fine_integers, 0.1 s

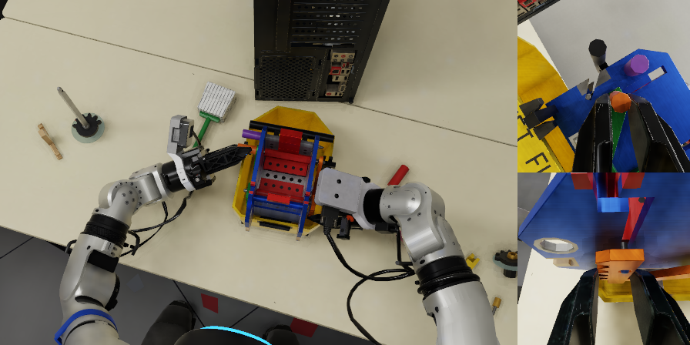R 311 -47 142, -6 71 -70, 100 10 1, 23. L 366 83 154, 53 -81 25, -50 -6 87, 12. Camera 81 -28 942, 31 10 -95, 30 -96 0
31105,-4658,14214,-16526,-18313,-7042,2253,36583,8272,15411,13682,782,8802,1237

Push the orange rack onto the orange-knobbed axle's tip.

30995,-3963,14399,-16311,-18355,-7130,0,36558,8300,15412,13684,776,8790,0
